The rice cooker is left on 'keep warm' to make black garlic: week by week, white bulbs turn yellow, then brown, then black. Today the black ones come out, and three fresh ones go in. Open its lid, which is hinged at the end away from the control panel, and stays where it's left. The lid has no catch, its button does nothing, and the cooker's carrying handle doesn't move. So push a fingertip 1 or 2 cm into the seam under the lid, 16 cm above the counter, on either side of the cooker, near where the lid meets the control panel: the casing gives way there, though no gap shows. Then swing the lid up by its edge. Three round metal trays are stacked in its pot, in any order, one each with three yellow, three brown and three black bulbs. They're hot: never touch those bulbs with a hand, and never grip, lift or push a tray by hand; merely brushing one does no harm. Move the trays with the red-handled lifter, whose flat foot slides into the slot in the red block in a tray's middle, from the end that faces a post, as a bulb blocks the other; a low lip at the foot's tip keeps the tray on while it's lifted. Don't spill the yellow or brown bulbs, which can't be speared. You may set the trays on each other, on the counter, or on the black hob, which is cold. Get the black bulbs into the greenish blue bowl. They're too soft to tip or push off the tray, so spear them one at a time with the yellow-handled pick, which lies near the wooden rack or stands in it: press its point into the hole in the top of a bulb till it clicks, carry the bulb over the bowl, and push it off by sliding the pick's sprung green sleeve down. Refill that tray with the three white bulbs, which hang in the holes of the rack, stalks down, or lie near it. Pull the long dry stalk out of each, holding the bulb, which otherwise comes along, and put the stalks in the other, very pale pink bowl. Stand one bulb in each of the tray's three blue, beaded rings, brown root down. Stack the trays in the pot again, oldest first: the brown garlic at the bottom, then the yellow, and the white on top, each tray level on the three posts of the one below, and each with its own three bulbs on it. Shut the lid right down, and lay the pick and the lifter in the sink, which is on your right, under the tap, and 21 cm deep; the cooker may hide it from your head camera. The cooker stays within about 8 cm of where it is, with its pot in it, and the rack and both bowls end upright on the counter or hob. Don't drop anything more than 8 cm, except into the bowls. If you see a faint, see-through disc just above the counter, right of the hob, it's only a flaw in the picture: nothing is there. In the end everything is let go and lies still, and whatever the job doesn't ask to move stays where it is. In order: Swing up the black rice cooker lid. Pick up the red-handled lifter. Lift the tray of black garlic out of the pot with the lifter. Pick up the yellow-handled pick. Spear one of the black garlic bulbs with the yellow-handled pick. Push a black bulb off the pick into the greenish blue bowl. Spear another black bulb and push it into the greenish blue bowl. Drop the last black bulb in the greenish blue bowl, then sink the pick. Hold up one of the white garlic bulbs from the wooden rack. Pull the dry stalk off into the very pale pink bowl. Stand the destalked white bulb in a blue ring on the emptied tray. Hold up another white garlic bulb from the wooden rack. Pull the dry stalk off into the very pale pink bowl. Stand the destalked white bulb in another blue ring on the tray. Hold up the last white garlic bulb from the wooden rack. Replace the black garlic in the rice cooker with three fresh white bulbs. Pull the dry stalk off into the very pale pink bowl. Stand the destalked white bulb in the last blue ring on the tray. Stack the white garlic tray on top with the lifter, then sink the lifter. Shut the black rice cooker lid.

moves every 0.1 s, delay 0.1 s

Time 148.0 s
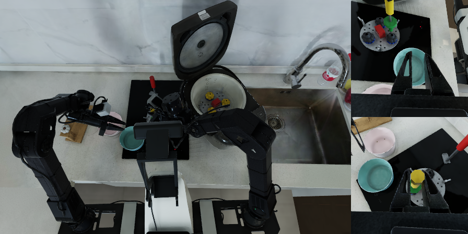C567 R471683339433557548559501581017 L445686323587549491501480402017

R500515499
R501515497
R502513497499500498490
R502511497
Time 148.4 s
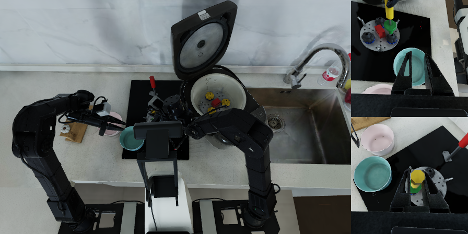C567 R471687339433557548559501581017 L445686323587549491501480402017

R501510497499500498490
R502513497498499497490
R502514496498499497490
R502514497498500497490
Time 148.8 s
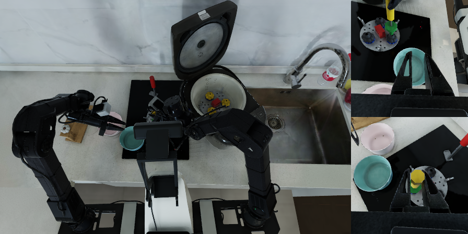C567 R471688338433556548559501581017 L445686323587549491501480402017

R502514497498499497490
R502513496498499497490
R502508498
R502507497
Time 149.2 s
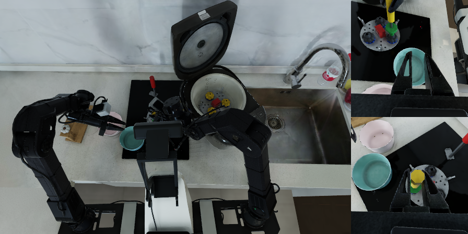C567 R471689338433558547559501581017 L445686323587549491501480402017

R502507497
R501507497
R501506497
R501506498
R501506498
R501506498
R501506498
R501505498
R499500498500500499490
R496494498501499501490
R496483499501500502490
R496473500
R491459499501502505490
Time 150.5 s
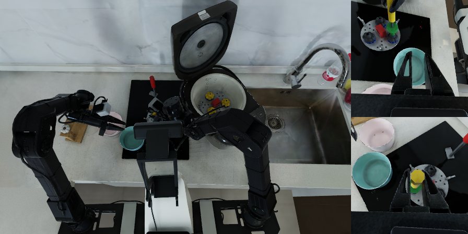C567 R472689337435560546558500581017 L445686323587549491501480402017

R486447499501503508490
R473441494499506514490
R464442489496509517490
R462460485495507516490
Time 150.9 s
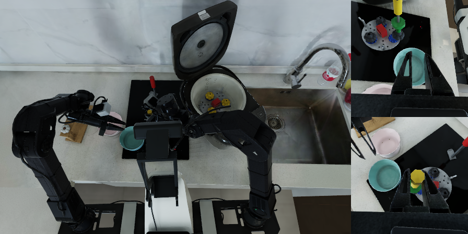C567 R467679334435560547563509577017 L445686323587549491501480402017

R467474487495506513490
R474485492496505510490
R479484495498504509490
R485486499500503508490
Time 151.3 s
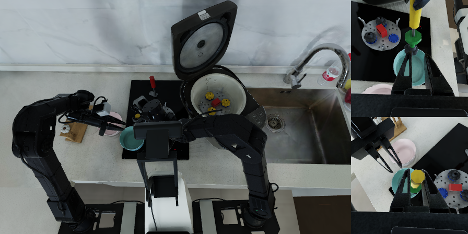C567 R457676328433559546568522570017 L445686323587549491501480402017

R489488501501502507490
R492489502501502507490
R493490501501502507490
R493490501501502506490
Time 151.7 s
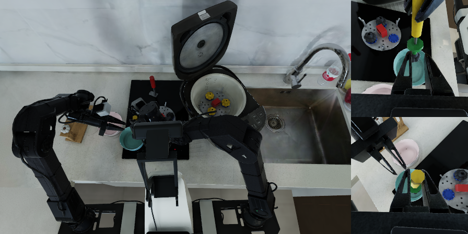C567 R455677327433558546569525568017 L445686323587549491501480402017

R493490501501502506490
R492489502501501506490
R493487502501501506490
R494485503502501506490
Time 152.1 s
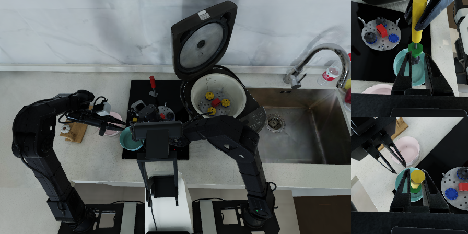C567 R454681326433559546569526567017 L445686323587549491501480402017

R495482504502501506490
R495482504502501506490
R496482504502502506490
R496482504502502506490
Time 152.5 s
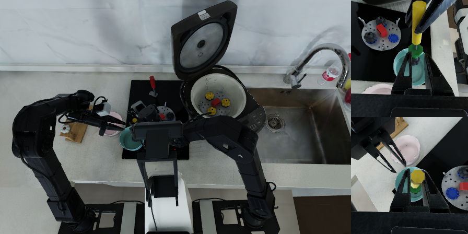C567 R454681326433558546569526567017 L445686323587549491501480402017

R497485503502501505490
R498489502501500503490
R499494501
R499497500
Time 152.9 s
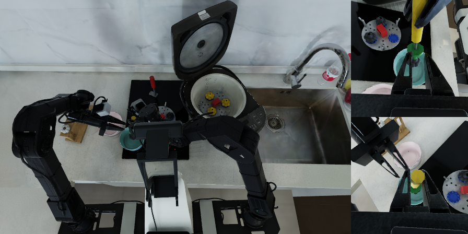C567 R453677327431555548569528567017 L445686323587549491501480402017

hold
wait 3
L511504498
L522508496
L528510493
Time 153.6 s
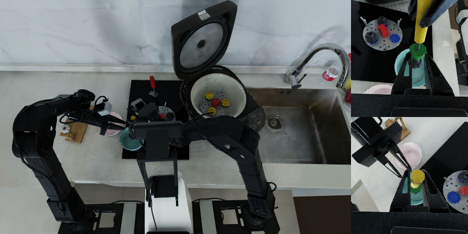C567 R453677327431555548569529567017 L447688324587548492503479402017

L527509492
L514512494
L502515494
L496518495
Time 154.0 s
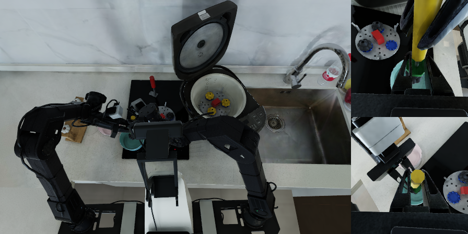C567 R453677327431555547569529567017 L455692322587548491501481402017

L495520495
L495502499
L494484502
L484470507
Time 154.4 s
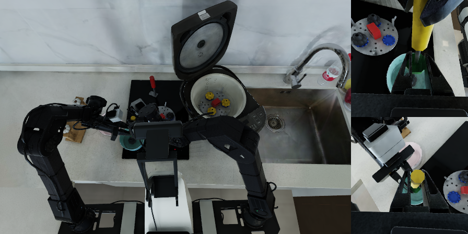C567 R453677326431555547569529567017 L454695321587548490501478402017

L473467509
L480480508
L492492505
L500498501
